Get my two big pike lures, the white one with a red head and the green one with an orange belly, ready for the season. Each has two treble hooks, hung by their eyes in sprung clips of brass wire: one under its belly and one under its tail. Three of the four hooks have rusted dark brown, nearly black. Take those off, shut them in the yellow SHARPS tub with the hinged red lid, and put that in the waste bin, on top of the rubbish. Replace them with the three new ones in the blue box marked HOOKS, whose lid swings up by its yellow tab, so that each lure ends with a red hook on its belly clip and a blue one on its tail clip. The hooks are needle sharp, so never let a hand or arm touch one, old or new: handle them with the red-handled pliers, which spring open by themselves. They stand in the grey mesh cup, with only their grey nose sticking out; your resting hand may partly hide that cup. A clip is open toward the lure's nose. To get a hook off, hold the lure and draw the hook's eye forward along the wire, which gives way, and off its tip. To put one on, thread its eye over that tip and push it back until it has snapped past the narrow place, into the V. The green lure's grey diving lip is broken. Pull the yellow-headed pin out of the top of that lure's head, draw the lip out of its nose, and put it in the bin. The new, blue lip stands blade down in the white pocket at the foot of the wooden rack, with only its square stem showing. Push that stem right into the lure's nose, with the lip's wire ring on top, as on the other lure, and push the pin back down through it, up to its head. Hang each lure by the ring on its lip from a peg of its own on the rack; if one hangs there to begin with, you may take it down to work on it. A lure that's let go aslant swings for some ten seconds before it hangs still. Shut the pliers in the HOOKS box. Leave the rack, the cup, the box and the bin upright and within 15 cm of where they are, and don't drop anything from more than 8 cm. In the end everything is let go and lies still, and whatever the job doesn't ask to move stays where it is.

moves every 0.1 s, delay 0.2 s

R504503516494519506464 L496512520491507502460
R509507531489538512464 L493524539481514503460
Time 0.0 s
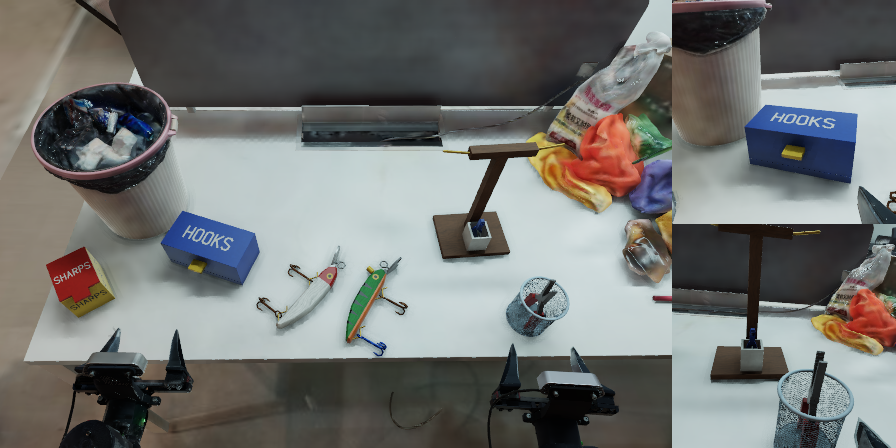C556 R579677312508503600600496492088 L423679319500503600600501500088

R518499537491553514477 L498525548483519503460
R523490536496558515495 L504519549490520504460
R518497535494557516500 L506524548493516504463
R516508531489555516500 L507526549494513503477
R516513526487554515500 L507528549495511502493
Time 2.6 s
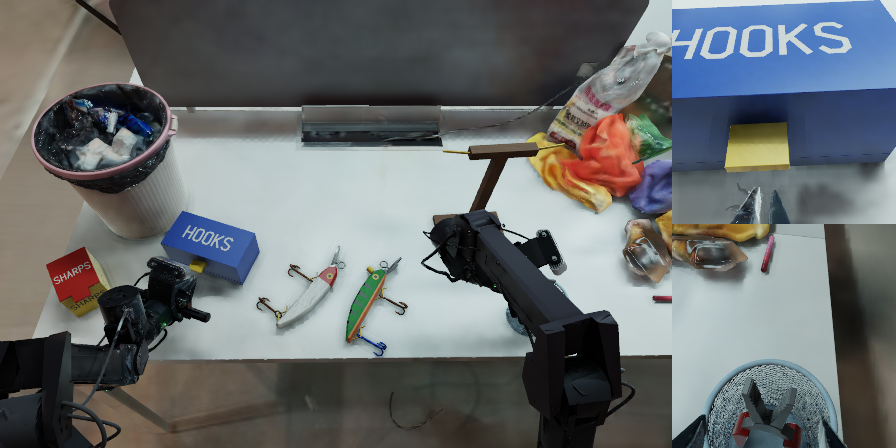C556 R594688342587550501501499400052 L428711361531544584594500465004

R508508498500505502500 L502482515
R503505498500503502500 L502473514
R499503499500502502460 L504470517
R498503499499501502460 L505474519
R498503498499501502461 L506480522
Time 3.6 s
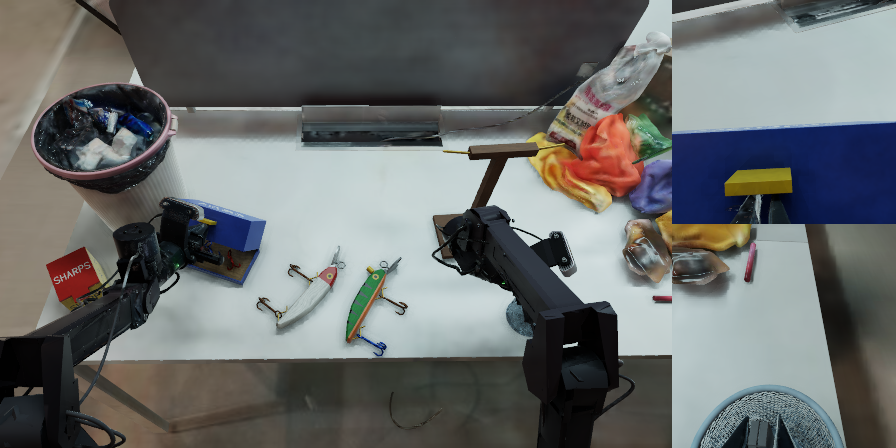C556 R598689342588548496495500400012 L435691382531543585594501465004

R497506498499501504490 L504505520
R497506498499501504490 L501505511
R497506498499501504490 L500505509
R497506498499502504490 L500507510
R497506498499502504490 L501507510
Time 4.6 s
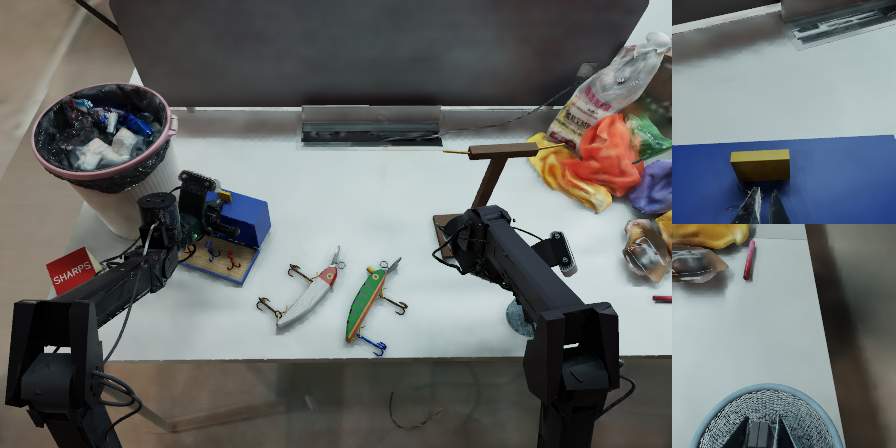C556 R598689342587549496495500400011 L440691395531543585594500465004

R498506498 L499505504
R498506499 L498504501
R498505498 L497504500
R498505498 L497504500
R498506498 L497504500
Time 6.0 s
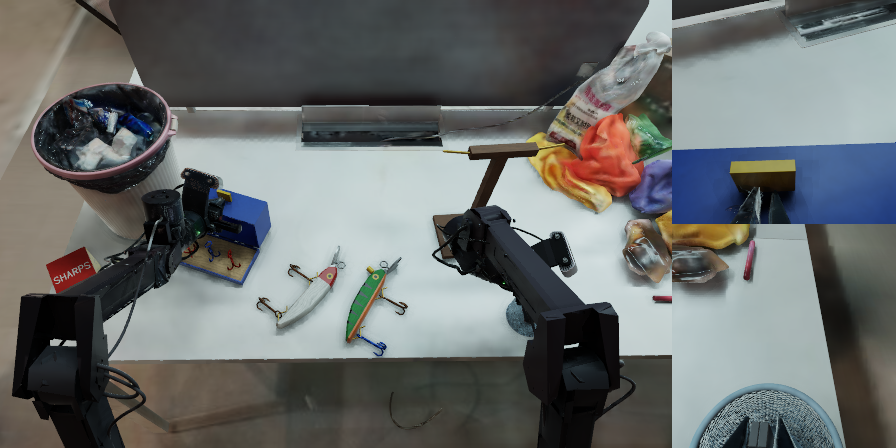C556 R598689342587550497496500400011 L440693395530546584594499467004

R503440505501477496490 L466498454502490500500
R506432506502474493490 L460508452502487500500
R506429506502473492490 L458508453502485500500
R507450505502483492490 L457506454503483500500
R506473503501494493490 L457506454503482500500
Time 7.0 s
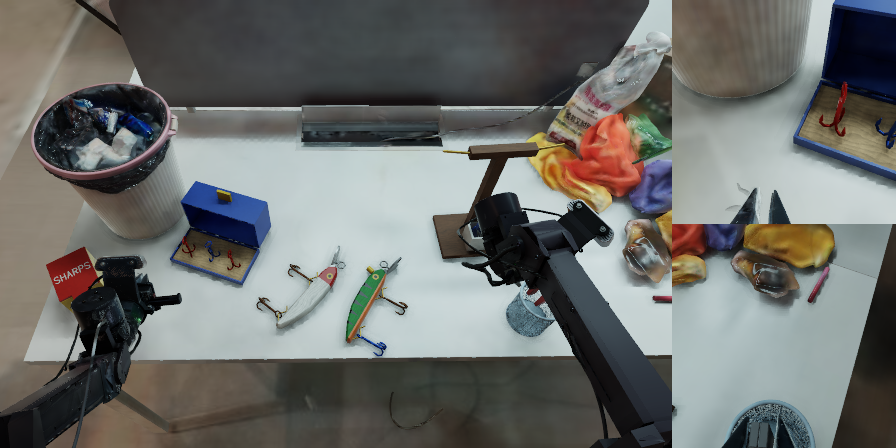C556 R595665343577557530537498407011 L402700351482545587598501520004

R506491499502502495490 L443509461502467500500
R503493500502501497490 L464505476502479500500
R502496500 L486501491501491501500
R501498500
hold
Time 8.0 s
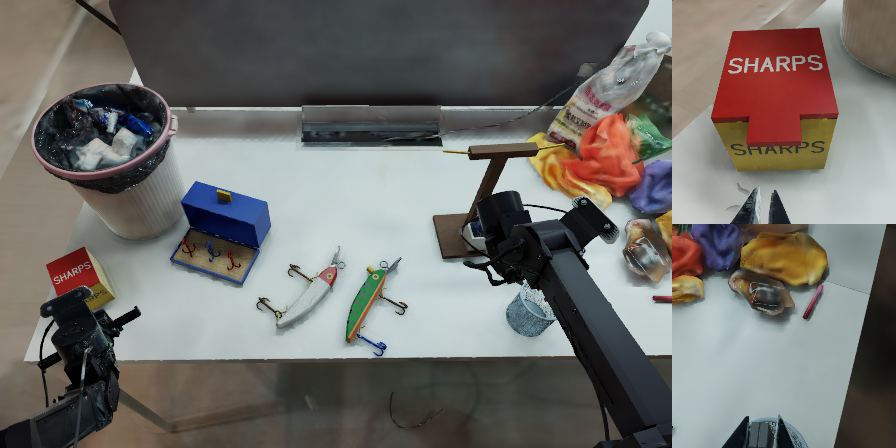C556 R597662343580552530536499407011 L382704338448544573582501557004

L490501520
L491488516
L493479511
L496471508
L496468506
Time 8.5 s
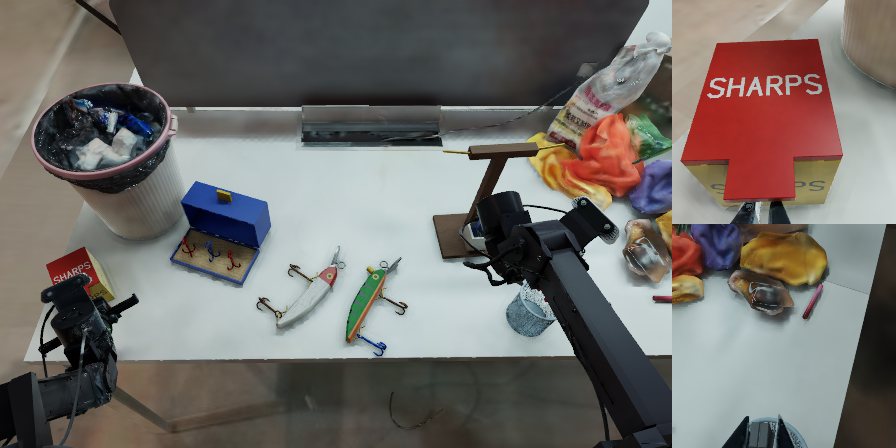C556 R597662343580552530536499407011 L378702346449544574582500557004

L495467508
L493468510
L491471513
L489473516
L486476520
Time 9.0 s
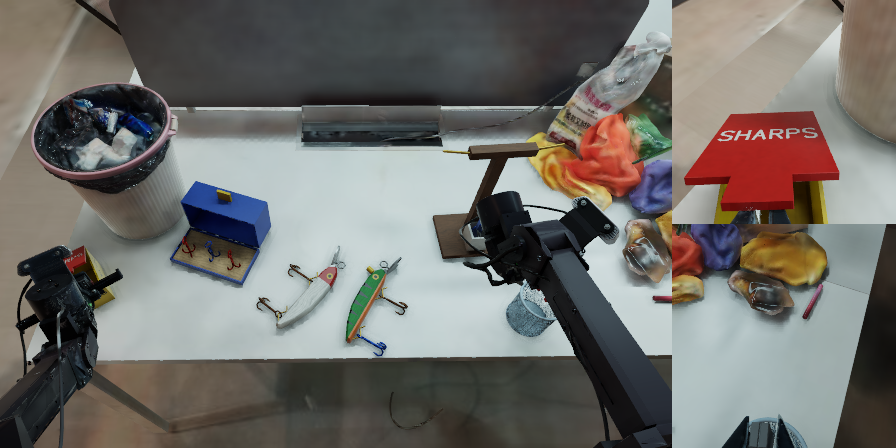C556 R597662343580552530536499407011 L375687351449543574582500557004

L484480522
L484486522
L486491520
L489494517
L494497509
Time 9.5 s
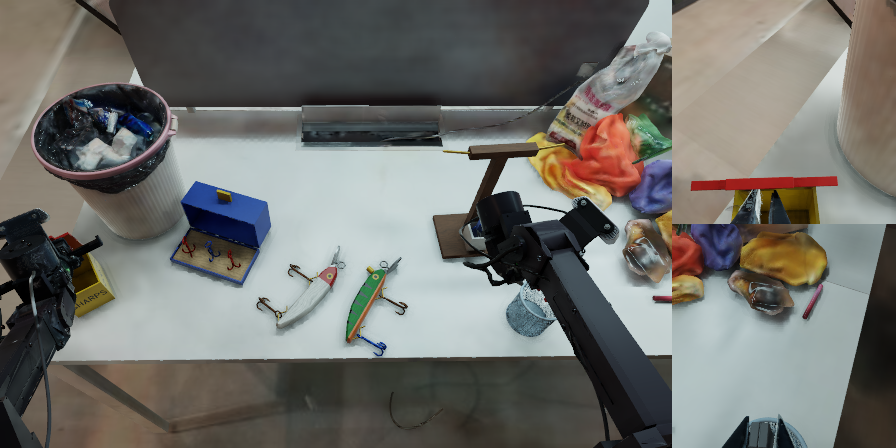C556 R597662343580552530536499407011 L368678362449544574582500557004

L495498508
L494498509
L494498509
L495499508
L496499507
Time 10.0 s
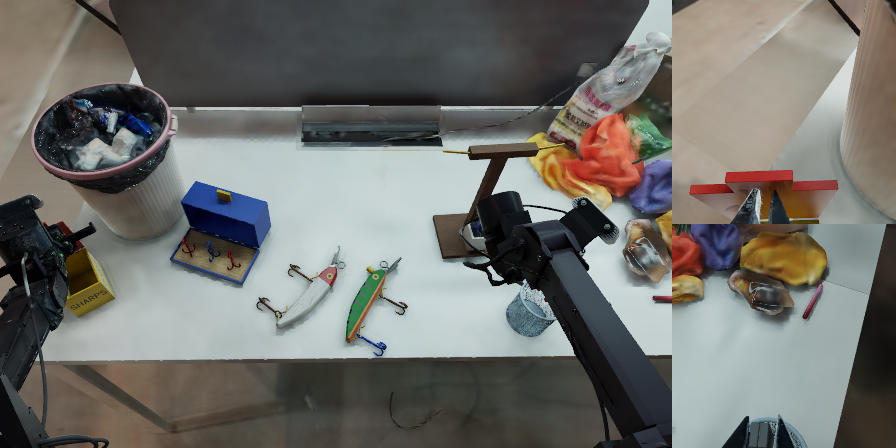C556 R597662343580552530536499407011 L365677366449544574582500557004

L496499507
L496498506
L496498506
L498498504
hold
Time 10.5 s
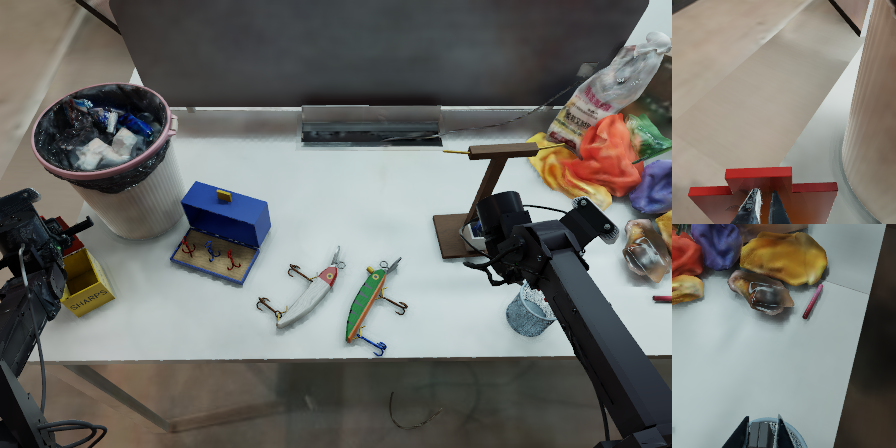C556 R597662343580552530536499407011 L363677369449544574582500557004

hold
hold
hold
hold
hold
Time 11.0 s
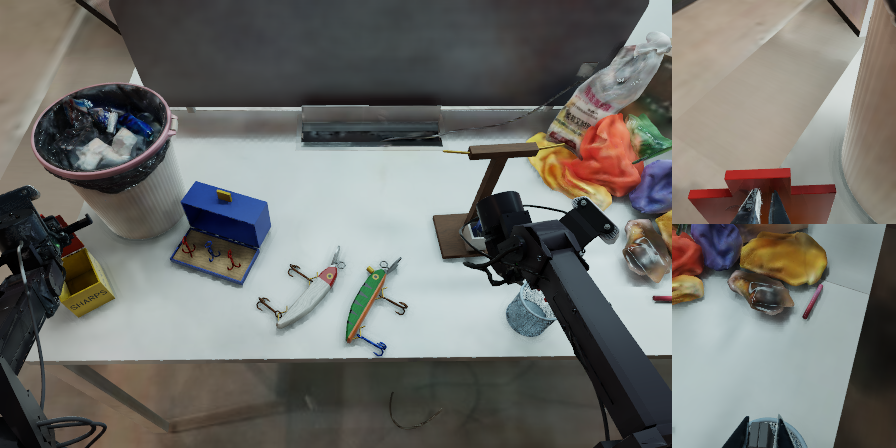C556 R597662343580552530536499407011 L363677370449544574583501556004

L512494488500501500500
L524489475499502500500
L544495476494509500540
L557506485490514501540
L566519490486518500539
L567522490485520500521
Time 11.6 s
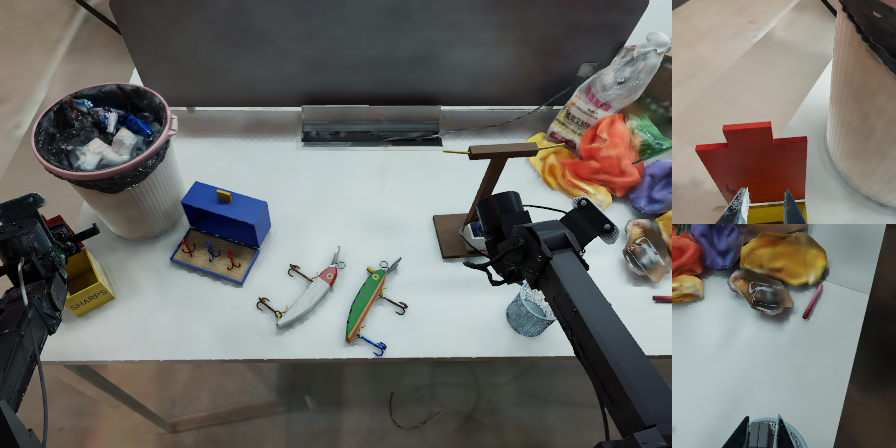C556 R597662343580552530536499407011 L376674362456548576587504548035

L567520490485520500509
L567521490485520500500
L567522489485520501500
L566522488485519501500
L566521488485519501500
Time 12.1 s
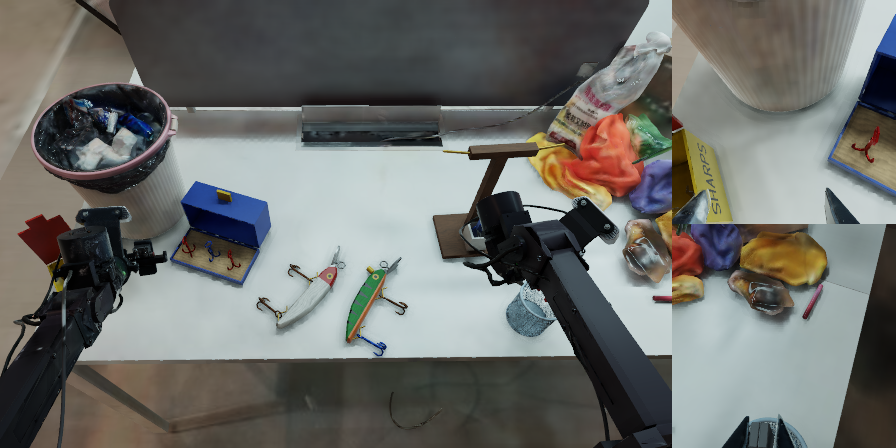C556 R597662343580552530536499407011 L408683358481565574598512515056

L564520489486519501500
L563519489486518501500
L564520489485518501500
L565520489485519501500
L564520488485519501500
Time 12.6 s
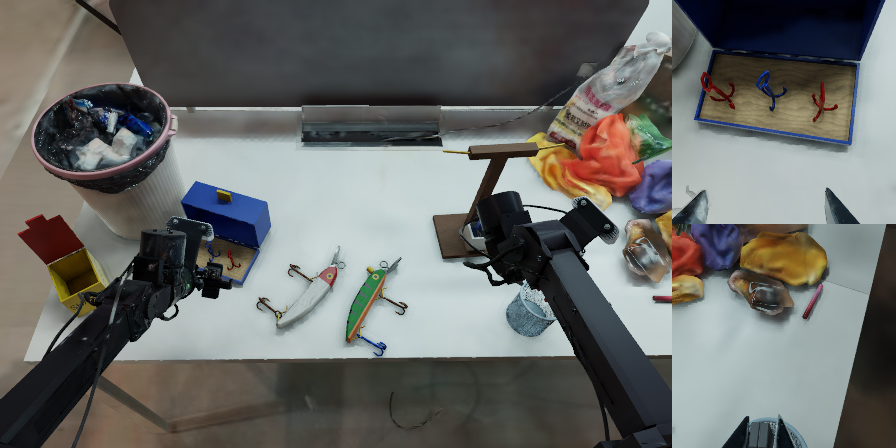C556 R597662343580552530536499407011 L440691353502579561597513480056

L565520488485519500500
L565520488485519500500
L565520487485519501500
L564520486485519501500
L538513489490512501500
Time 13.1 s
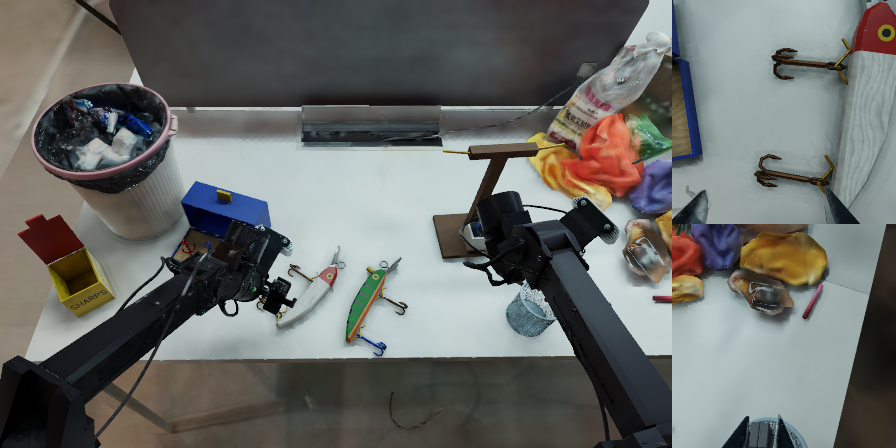C556 R597662343580552530536499407011 L471700349517591539586506449056

L512506492495505501500
L497501497
L497500499
L498501499
L499501498
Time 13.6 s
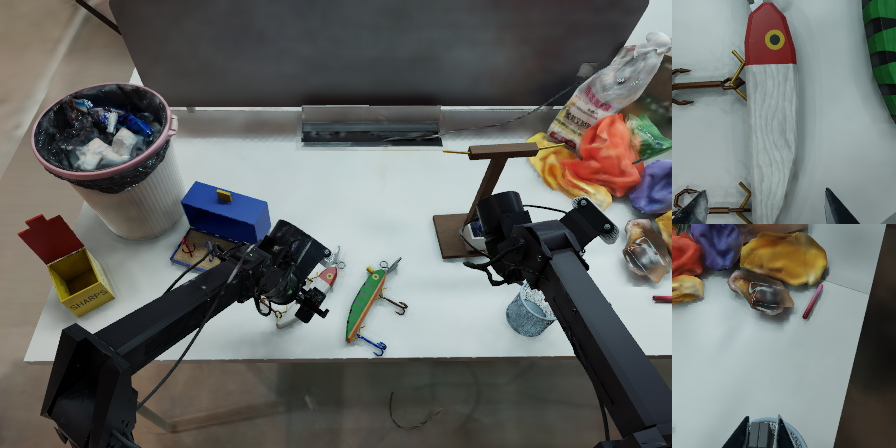C556 R597662343580552530536499407011 L481703346520594529580502440056

L499501498
hold
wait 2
L501511500500501501500
L503521500500501503500
L504526501501501503500
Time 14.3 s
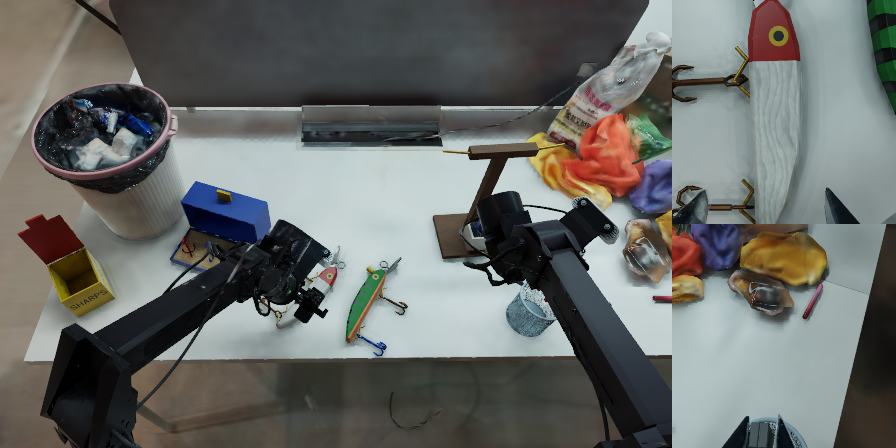C556 R597662343580552530536499407011 L481704346519594529580502440056

L505523503501501502500
L503514505
L503511505
L502510504
L502511504
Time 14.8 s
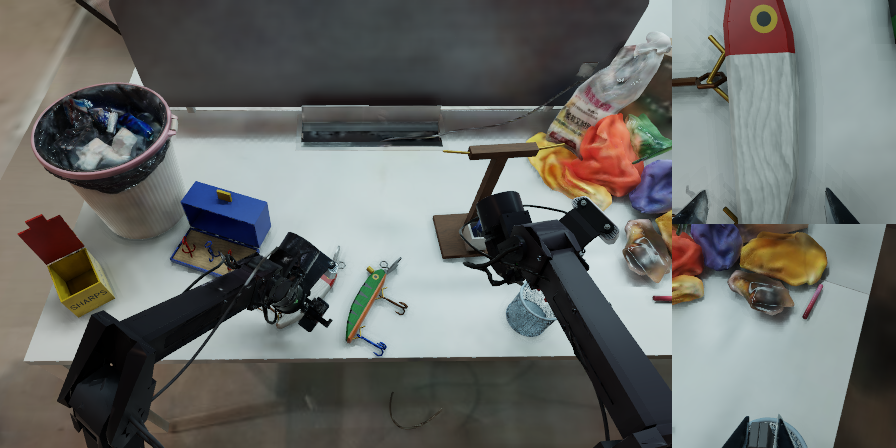C556 R597662343580552530536499407011 L482713346516594528579505438056

L501507503
L501506503
L501507504
L501509504
L501509504
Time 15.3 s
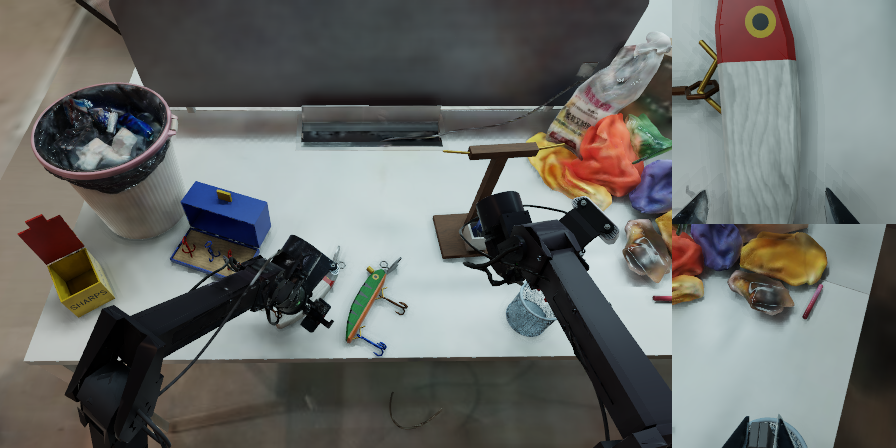C556 R597662343580552530536499407011 L483716347516594529579505438056

L501506503
L500504502
L500502502
hold
hold
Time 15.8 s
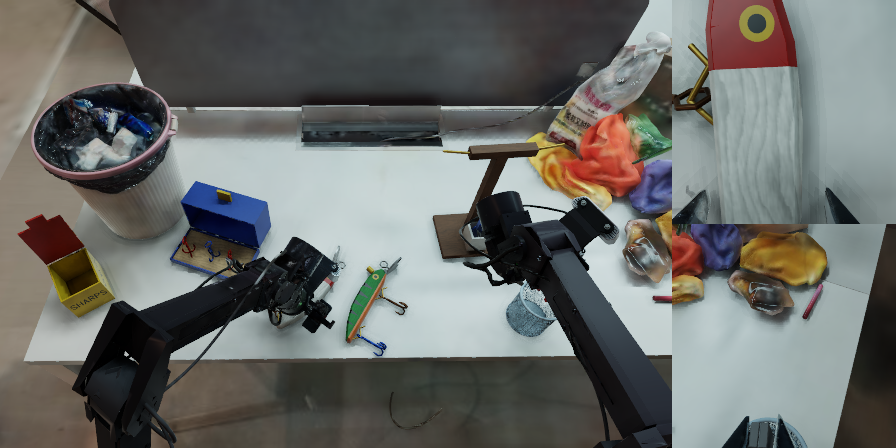C556 R597662343580552530536499407011 L483719348516594529579505438056

L500501501500500500460
L500501501500500500460
L500500501500500500460
L500500500500500500466
L500500500500500500466
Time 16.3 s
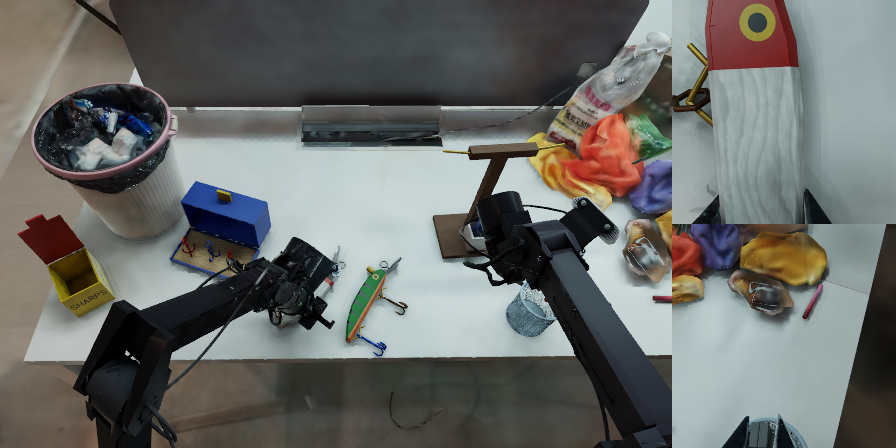C556 R597662343580552530536499407011 L483719348516594529579505438035

L500500500500500500466
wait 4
R475496502498498514490 L500487500
R451493504497496528490 L500475500
R435500502494495537490 L499466500
R434510498491496539490 L499461500501499498490
R434524496487498537490 L493464497500498494490
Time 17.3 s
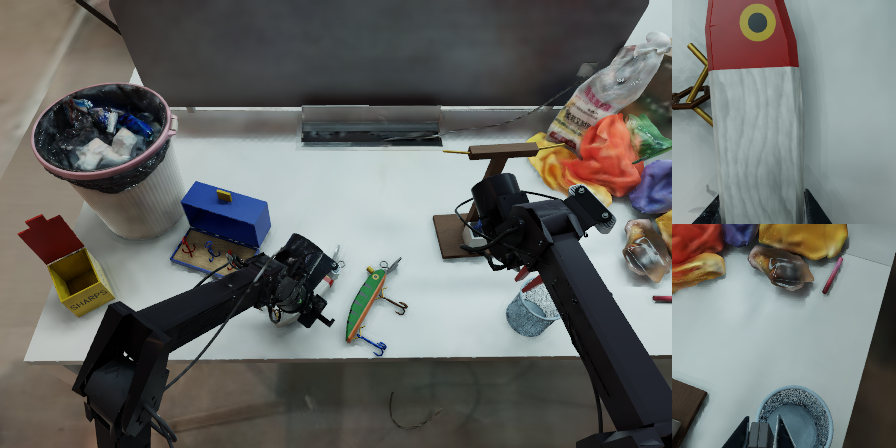C556 R584658346563570534539509408011 L483714348515595527578505438035

R434531496486500535490 L487467495499497490490
R433539495484501532490 L480470491497494483490
R433542494483501530490 L473473490496492479490
R432541492484501527490 L469475487495491473490
R432538492486502525490 L467475487495491469490
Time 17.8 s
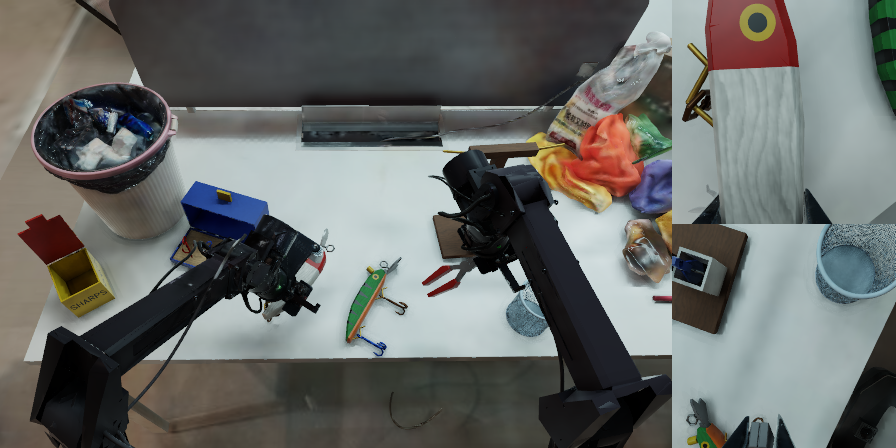C556 R555672347520596519534511406011 L475700345529592525582489444035

R430534493488502522490 L467475486496490466490
R429533493489502519490 L468474486496490466490
R429533492490502518490 L468473486496491466490
R429531492490502518490 L468472486496492465490
R429530492490502517490 L484480488498497476490
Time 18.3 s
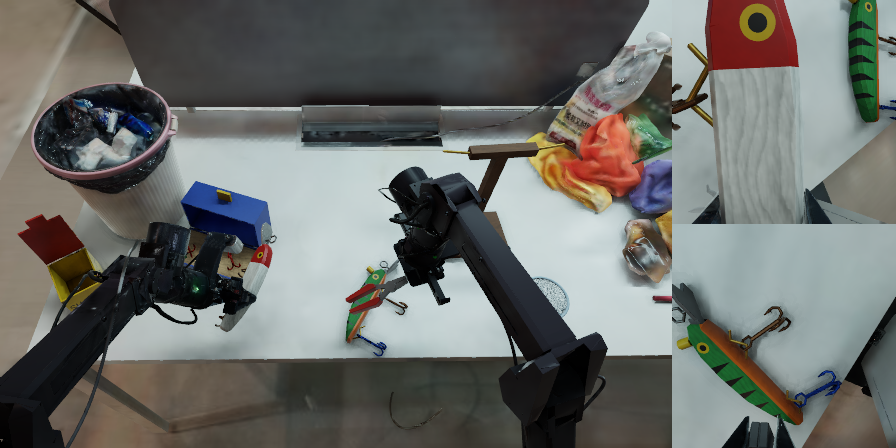C556 R526689345491600502530505405011 L455691340563573527577446466035

R429530491489502517490 L499487493501501488490
R429529490489502517490 L509490496502503494490
R430528491489502517490 L507492497502502496490
R454517493493501512490 L506493498502502496490
R478505494495501507490 L506493499502502496490
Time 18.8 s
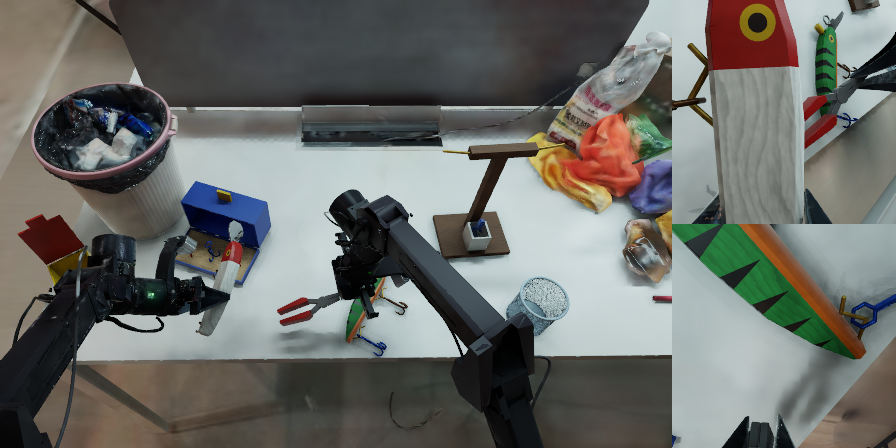C556 R495705344470595491527500404011 L449688338573562529568432472035

R492496496497501504490 L504494500502502497490
R496496497497501504490 L502496500
R496498495497500503490 L501497500
R495497495497500503490
R495497496498499503490
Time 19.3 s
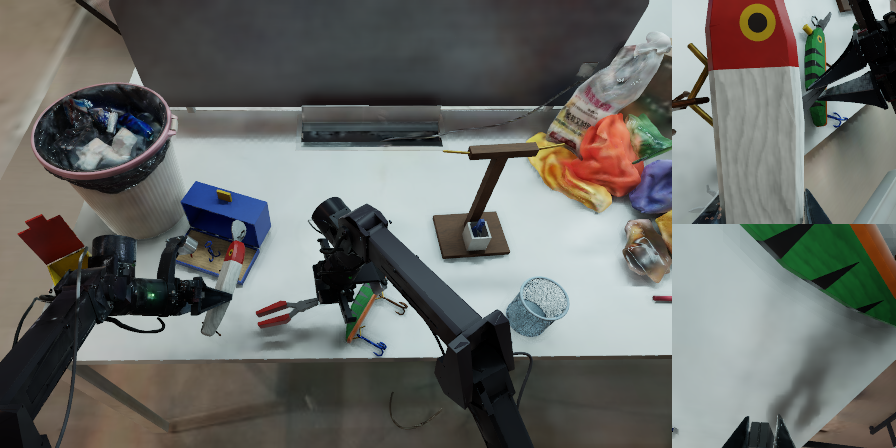C556 R491707344466594490526499403011 L451687337576559528565431470035

R497498497
R499499498
hold
hold
hold
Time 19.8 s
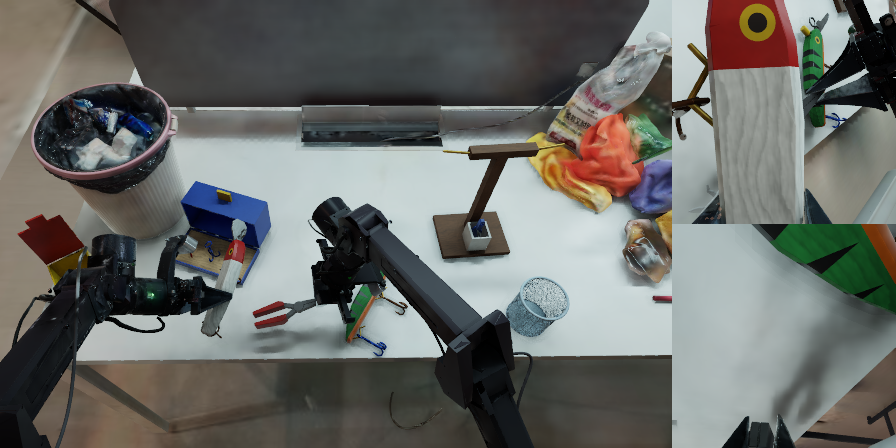C556 R490706343464593488526498403011 L451686337576559528565431469035

hold
hold
hold
hold
hold
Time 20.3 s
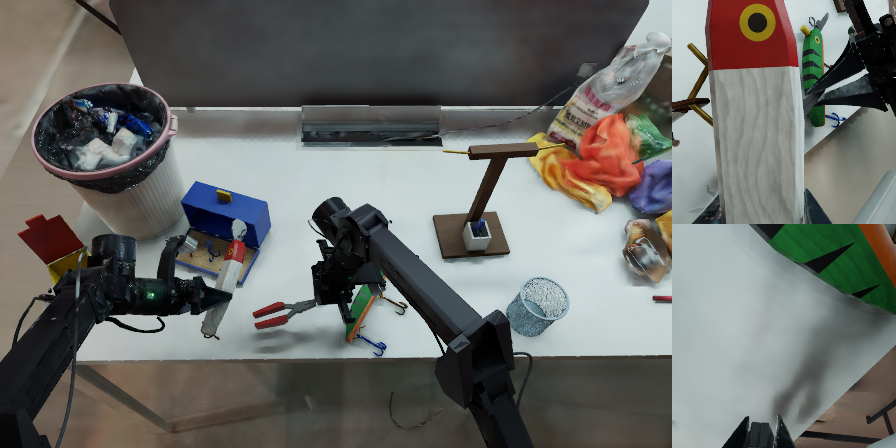C556 R490706343464593488526498403011 L451686337576559528565431469035

hold
hold
hold
hold
hold
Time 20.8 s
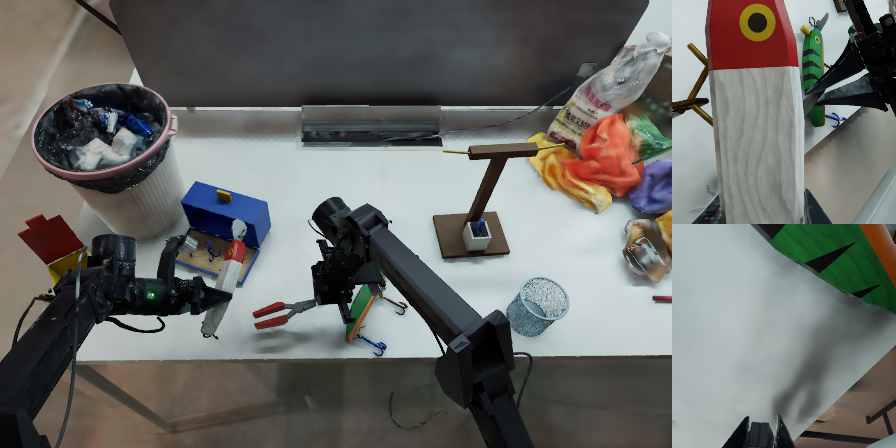C556 R490706343464592488526498404011 L451686337576559528565431469035

hold
hold
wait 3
R501510500
R502517501
R501516502
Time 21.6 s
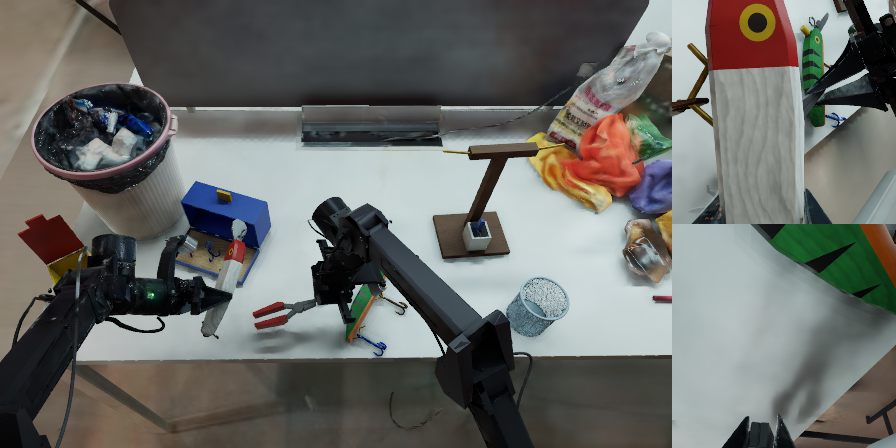C556 R490707342464592488526497404011 L451686337576559528565431469035

R500511504
R501511504
R501511503
R501509503
R500508502
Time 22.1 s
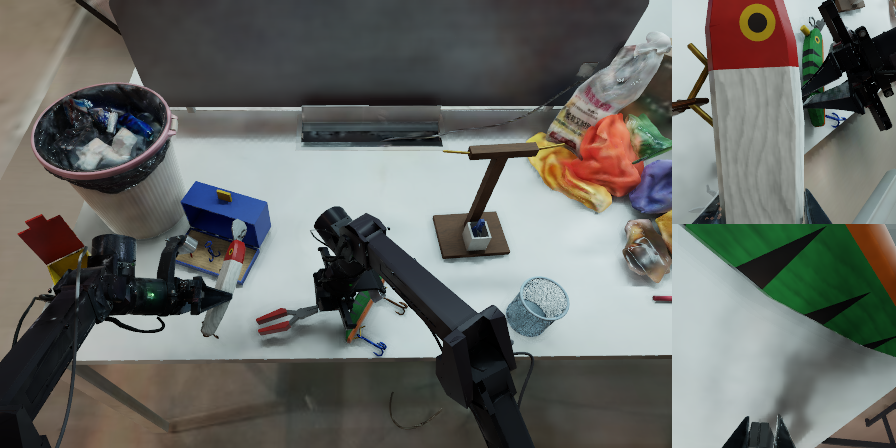C556 R491714343464593487526497404011 L451686337576559528565431469035

R500509502
R500509502
R500508501
R501507501
R501505501
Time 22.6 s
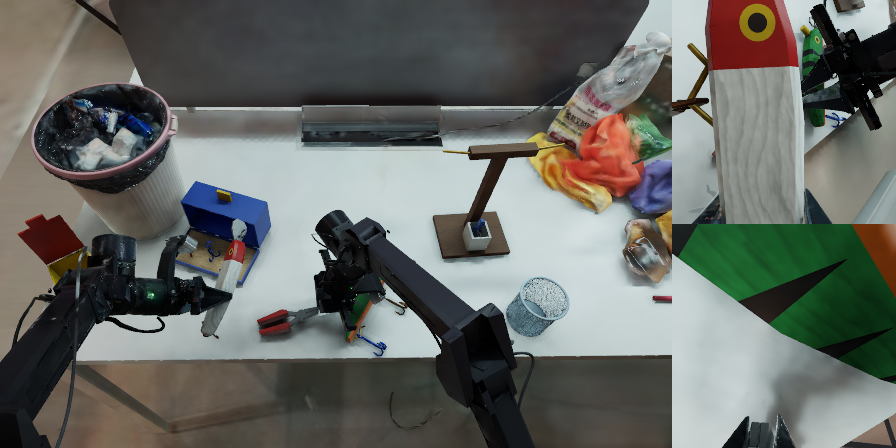C556 R491716343463592488526498404011 L451686337576559528565431469035

R502504501500501499514
R502504501500501499508
R502503501500501499513
R501502501
R501501501500500499515
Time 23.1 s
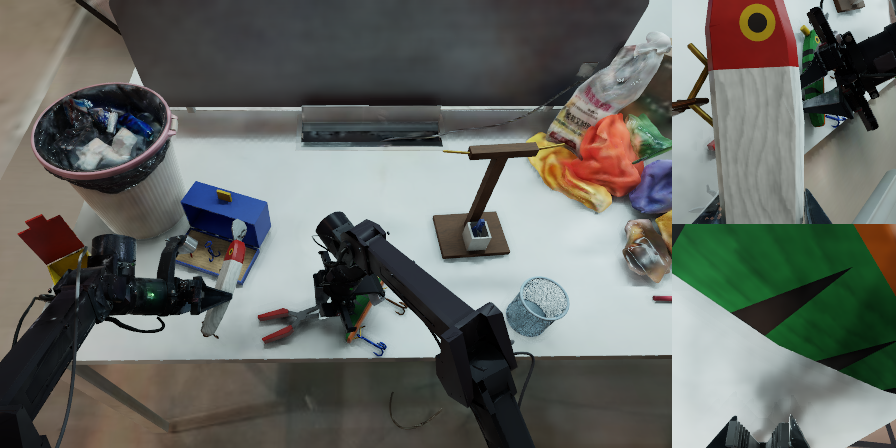C556 R491717343463592488526498404024 L451686337576559528565431469035

R501501501500500499513
R501500500500500499508
hold
hold
hold
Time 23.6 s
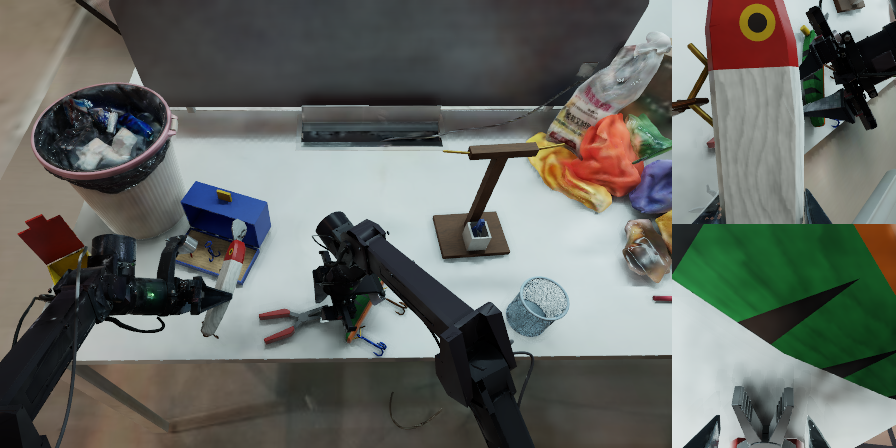C556 R491717343464592488526498404039 L451686337576559528565431469035

hold
hold
hold
R501484500502499500500 L520500501
R503467500503498501500 L540500501
R512455500517488502512 L552501503
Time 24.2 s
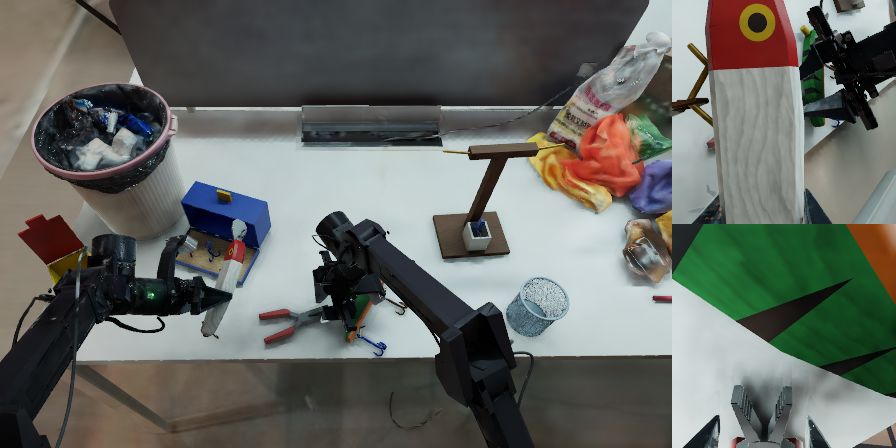C556 R491716343464593488526498404039 L453686337576558528565430469035

R521450501529478504512 L549502506499496501490
R526450505540471505507 L547502508500495502490
R526452508544468505500 L547502508500495502490
R527452509546467505500 L548502509501496501490
R527450510547466505500 L548503509500496501490
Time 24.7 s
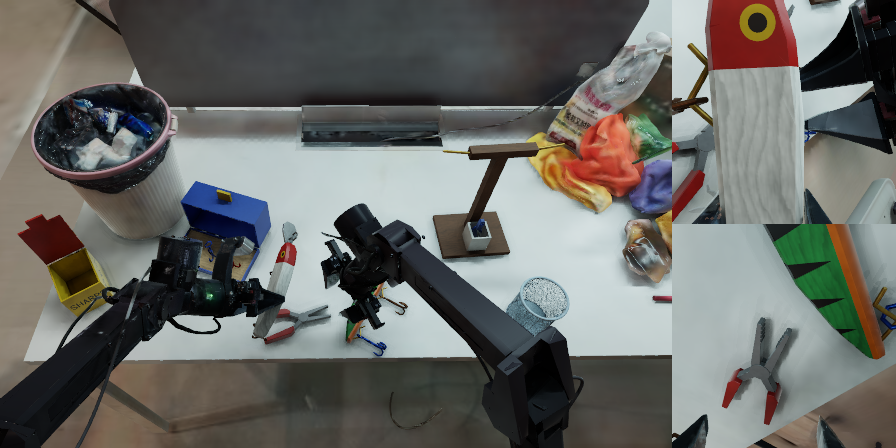C556 R501695341460591513554535423051 L478686336577559525564430468035

R526449509547466505500 L549500511501496501490
R525448507547465505500 L549498512502495501490
R513465505531476503500 L529499511503495501490
R502483504516488501500 L509499510502495500490
R495496501505495501500 L498499510502495501490
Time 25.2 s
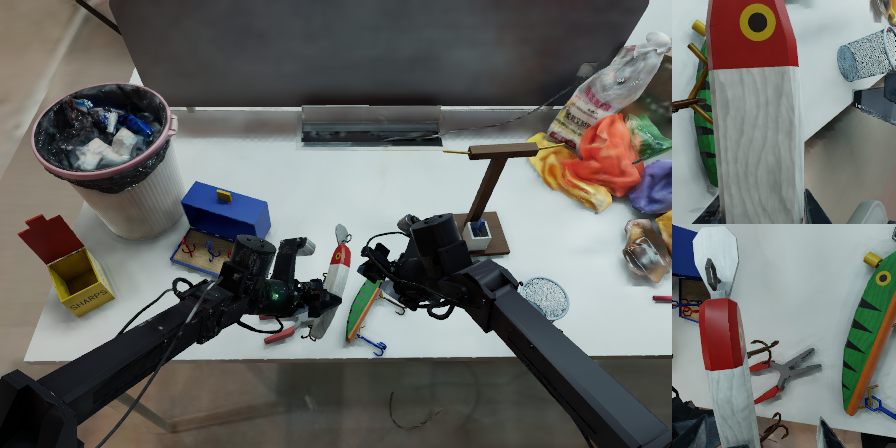C556 R515674343443570543573568488051 L502687335577560524564430468035

R496498501502498501500 L498500509503496501490
R497497502502499502500 L498500508503497501490
R497497502502499501500 L498500507502497501490
R498498501 L499500505
L499500504
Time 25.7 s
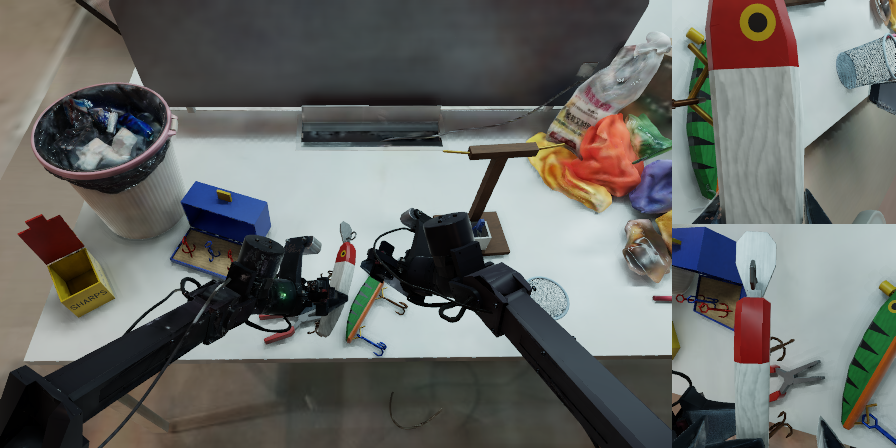C556 R514674344441568544573568493051 L501687337576560527565431469035

L500499502
hold
hold
hold
hold
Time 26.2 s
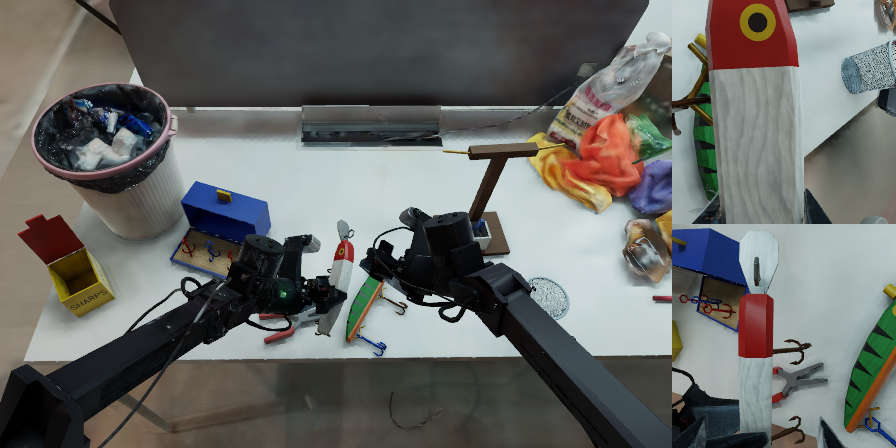C556 R513674344441568544573568494051 L500687338575560528566431470035

hold
hold
hold
hold
hold
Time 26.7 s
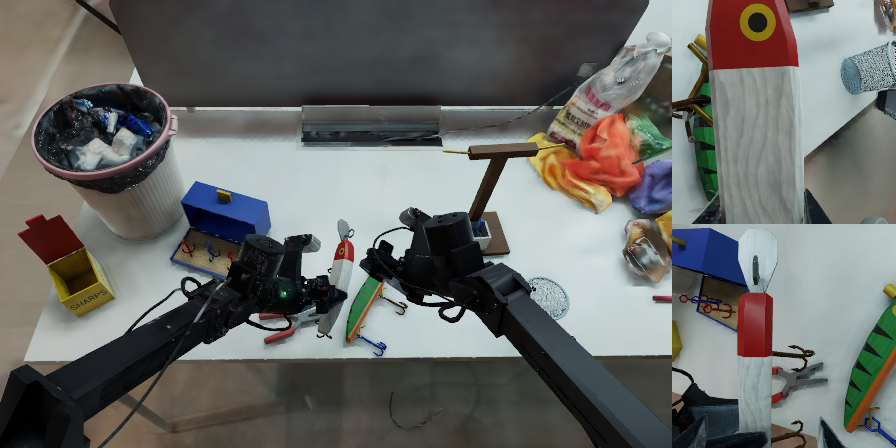C556 R513674344441568544573568494051 L501687338575560528566431470035

hold
hold
hold
hold
hold
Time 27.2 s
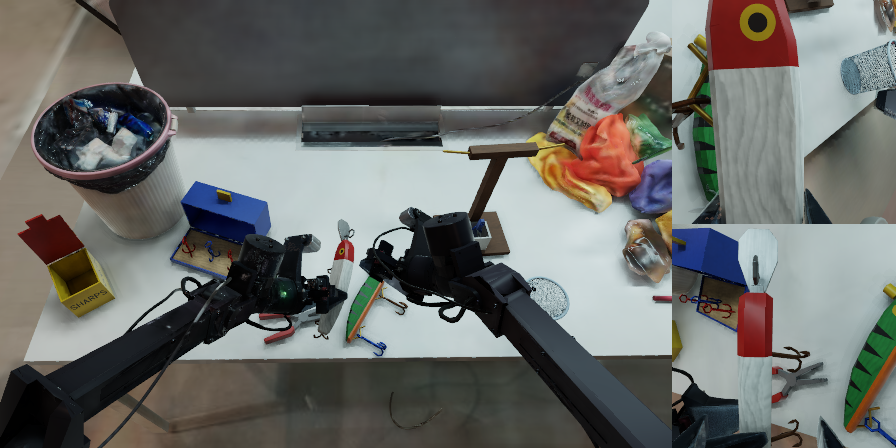C556 R513674344441568544573568494051 L501687338575560528566431470035

hold
hold
hold
hold
hold
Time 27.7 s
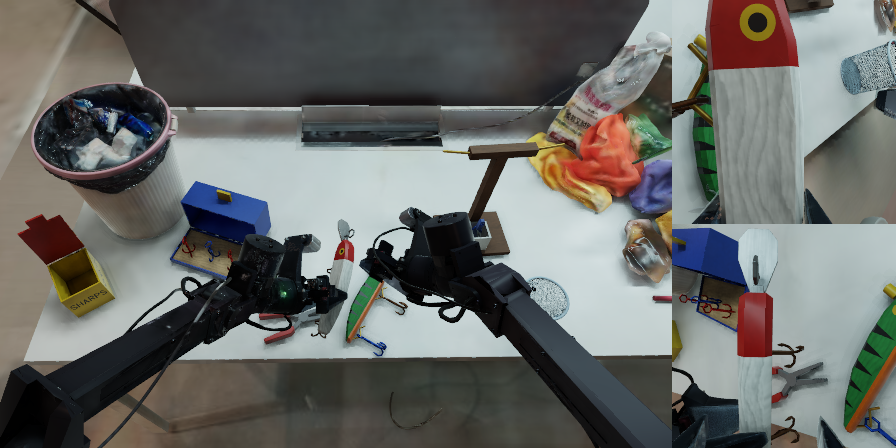C556 R513674344441568544573568494051 L501687338575560528566431470035

hold
hold
hold
hold
hold
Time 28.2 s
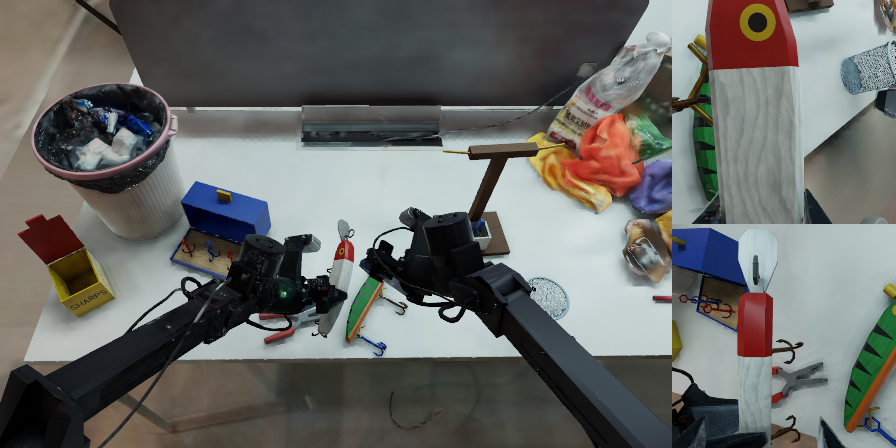C556 R513674344441568544573568494051 L501687338575560528566431470035

hold
hold
hold
hold
hold
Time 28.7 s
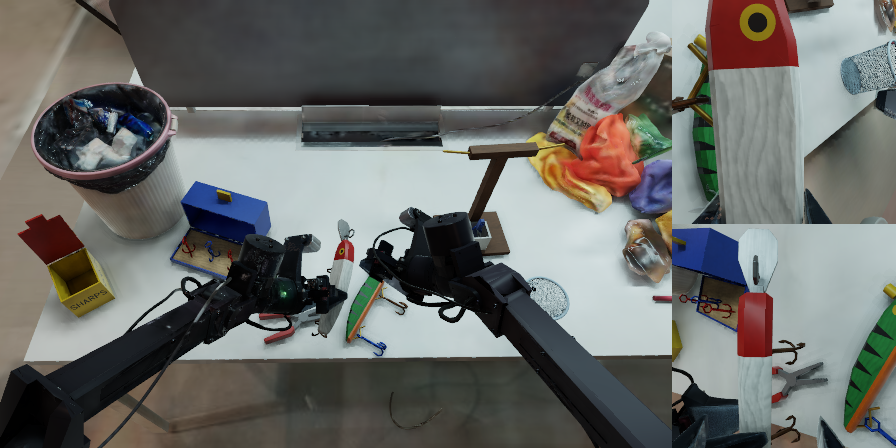C556 R513674344441568544573568494051 L501687338575560528566431470035

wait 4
R493504503500498501500
R486508505500497501500
R482511507500496501500
R483510507501497501500
R485508508
R486507508501499501500
R491505507
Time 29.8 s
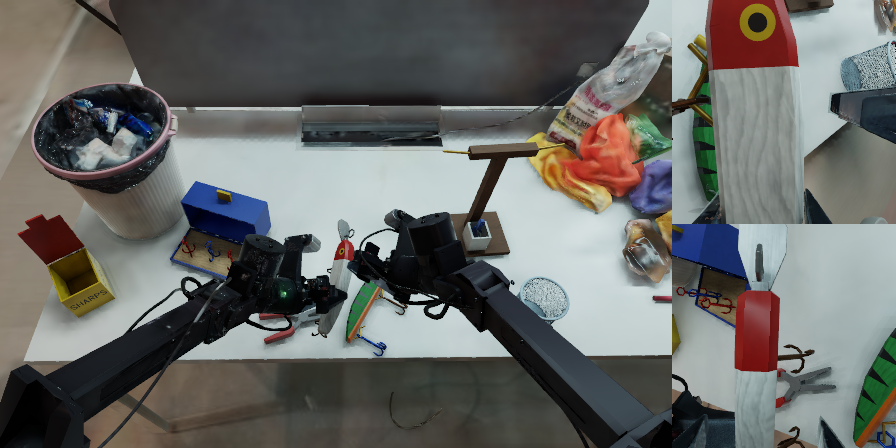C556 R507679346438567541573569497051 L501687338575560528566431470035

R494504507
R494504506
R494504506
R496502505
R496501506
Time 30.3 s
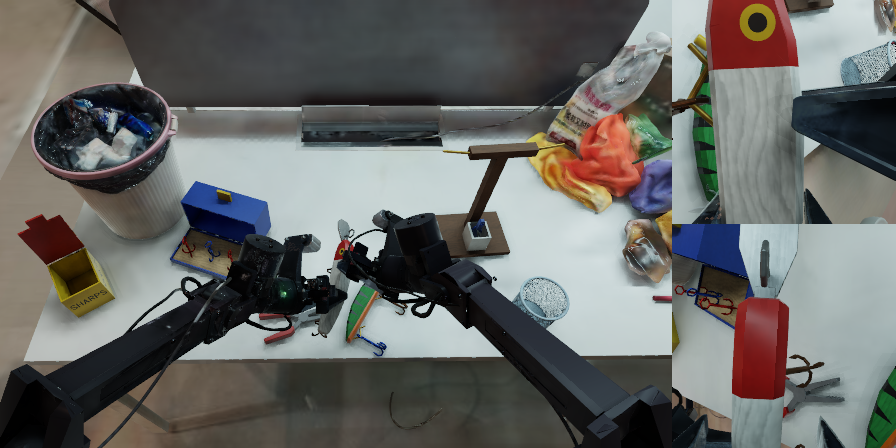C556 R503682348437567540572569498051 L501687338575560528566431470035

R496502506
R495504506
R495504505
R497502504
R498500503
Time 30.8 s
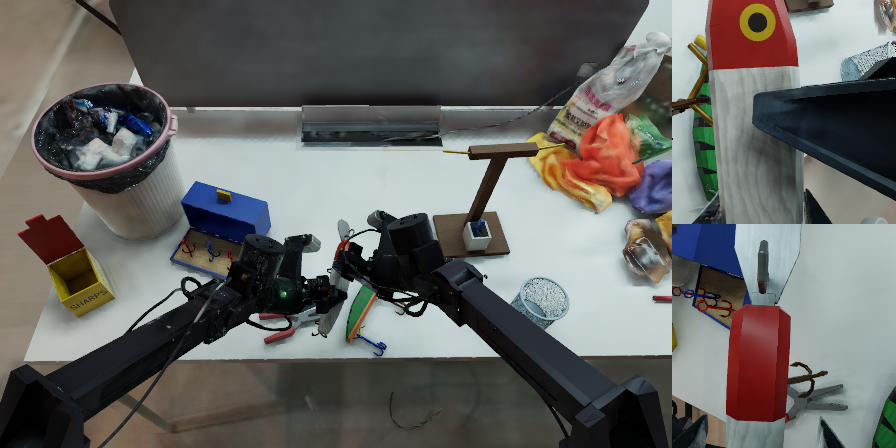C556 R501684349438567540572569498051 L501687338575560528566431470035

R500499503
R500499503
R500499503500501500460
R500499503500501500460
R500500502500500500462
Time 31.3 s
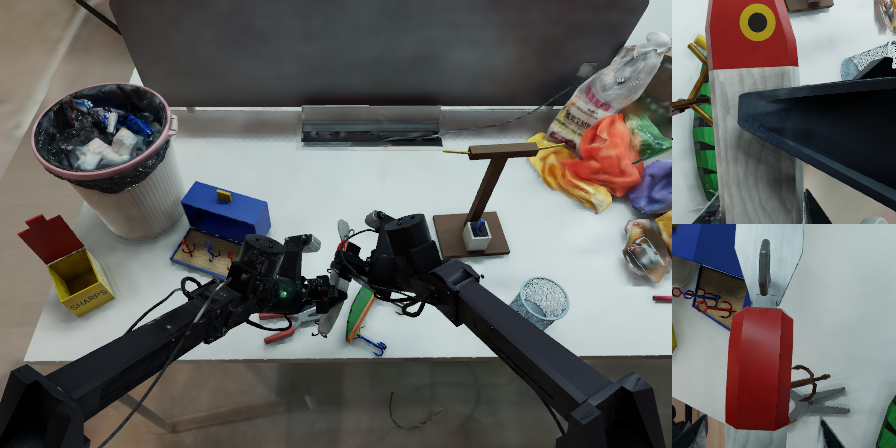C556 R501684350437567540572569498038 L501687338575560528566431470035

R501500501500500500477
R501500501500500499477
R500500500500500499477
hold
hold
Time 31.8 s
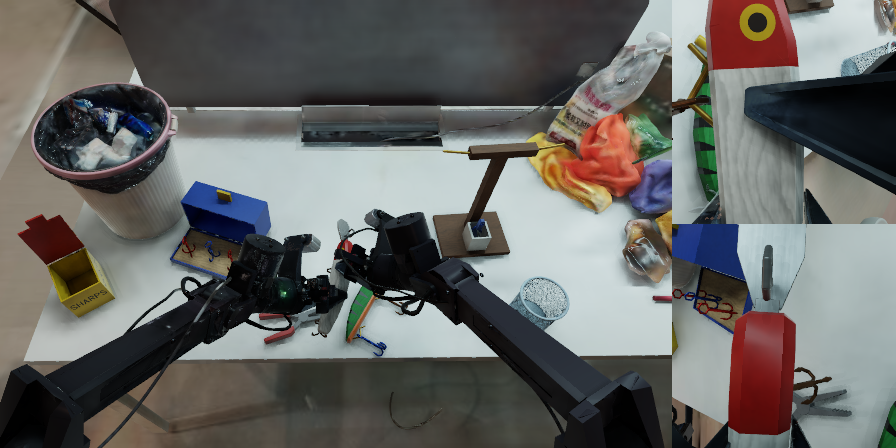C556 R501684350437567540572569498024 L501687338575560528566431470035

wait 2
L500501500500500500517
L500501500500500500517
L500501500500500500515
R498497500
R498497500
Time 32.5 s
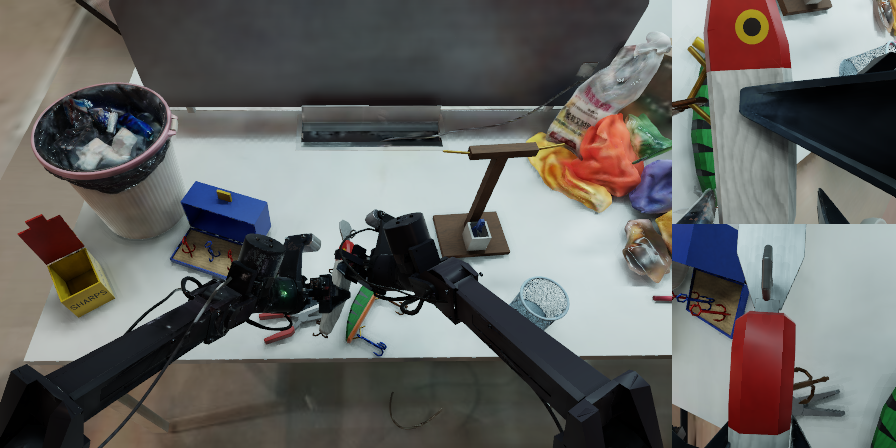C556 R502685350439568541574567496024 L501686338575560528566431470050

R498497500
R498497500
R499497501
R499498501
L487492495
